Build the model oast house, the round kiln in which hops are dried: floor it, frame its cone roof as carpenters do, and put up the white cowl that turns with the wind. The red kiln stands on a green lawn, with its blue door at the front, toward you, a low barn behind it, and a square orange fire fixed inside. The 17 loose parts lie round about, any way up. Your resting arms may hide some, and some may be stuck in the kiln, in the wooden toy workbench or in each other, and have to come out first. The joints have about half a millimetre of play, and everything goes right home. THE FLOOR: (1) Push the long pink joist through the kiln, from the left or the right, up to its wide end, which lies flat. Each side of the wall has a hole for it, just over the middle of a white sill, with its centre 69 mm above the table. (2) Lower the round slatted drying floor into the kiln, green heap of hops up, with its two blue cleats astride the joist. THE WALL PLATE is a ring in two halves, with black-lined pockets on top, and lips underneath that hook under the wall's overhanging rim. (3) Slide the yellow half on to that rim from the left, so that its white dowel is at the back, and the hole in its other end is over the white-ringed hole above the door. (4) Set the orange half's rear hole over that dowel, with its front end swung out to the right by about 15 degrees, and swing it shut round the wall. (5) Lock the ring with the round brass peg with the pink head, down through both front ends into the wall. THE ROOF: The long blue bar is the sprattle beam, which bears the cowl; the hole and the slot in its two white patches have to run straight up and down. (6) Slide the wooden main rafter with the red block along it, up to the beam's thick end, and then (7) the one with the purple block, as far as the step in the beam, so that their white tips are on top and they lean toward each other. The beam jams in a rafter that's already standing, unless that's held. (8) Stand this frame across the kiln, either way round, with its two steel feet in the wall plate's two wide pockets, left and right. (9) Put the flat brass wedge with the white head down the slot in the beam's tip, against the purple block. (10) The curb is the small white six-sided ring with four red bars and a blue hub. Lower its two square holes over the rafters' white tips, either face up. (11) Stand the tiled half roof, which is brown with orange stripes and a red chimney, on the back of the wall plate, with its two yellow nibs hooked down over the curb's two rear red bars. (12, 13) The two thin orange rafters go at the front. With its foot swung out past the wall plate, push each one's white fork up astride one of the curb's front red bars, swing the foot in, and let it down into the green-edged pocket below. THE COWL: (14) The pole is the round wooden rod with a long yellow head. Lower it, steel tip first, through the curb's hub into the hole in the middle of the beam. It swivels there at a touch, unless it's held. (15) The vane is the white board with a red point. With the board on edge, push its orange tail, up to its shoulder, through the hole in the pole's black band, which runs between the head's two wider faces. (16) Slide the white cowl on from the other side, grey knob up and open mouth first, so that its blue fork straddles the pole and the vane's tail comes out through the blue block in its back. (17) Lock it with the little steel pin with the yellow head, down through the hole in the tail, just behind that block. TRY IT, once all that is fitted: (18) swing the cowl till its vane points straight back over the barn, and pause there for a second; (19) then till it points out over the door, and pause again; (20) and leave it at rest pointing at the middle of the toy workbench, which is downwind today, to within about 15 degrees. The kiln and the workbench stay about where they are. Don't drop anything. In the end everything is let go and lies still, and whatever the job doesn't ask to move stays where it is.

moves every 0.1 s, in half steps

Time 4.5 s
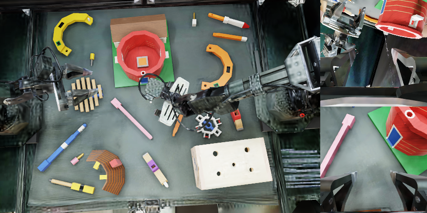C577 R500717305455585527458507409064 L452683312592529527465527590064

R500470500 L503490488497506510494
R500440500 L507482478495512522494
R494424500 L511474477495514522500
R488410497498502506500 L508474474495514524500
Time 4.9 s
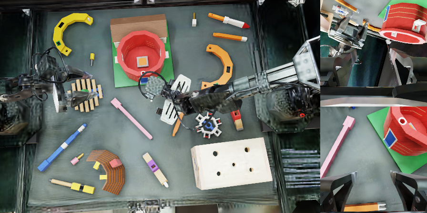C577 R502711305458586527459509409064 L452683308589541519468525591059

R488404497498502506500 L503476476497512524500
R488410497498502508500 L501480478499510522500
R488406497498502508500 L495482480503510524494
R488402497498502506500 L491480477506514528494
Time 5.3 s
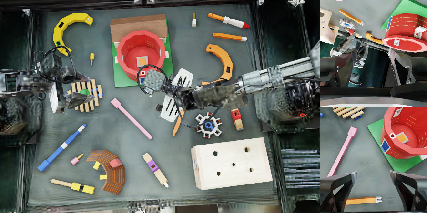C577 R501698305458586527459509409064 L450682305582555513470524592055

R490408497498502506500 L491480477505516524500
R516420505500500500493 L487482477503514522500
R539430510500500494493 L485480477501514522500
R553434515501500490500 L483482477501514524500
